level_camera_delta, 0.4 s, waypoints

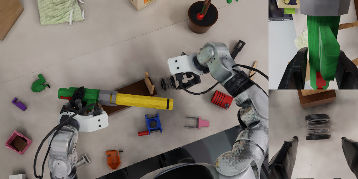R 135 885 311, -48 87 -9, -20 -1 98, 61. L -140 789 227, 13 52 84, 1 85 -53, 30. Camera 940, 0 96 30, 100 0 0

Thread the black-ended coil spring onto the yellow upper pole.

R492504497499493500501 L500500500500500500470
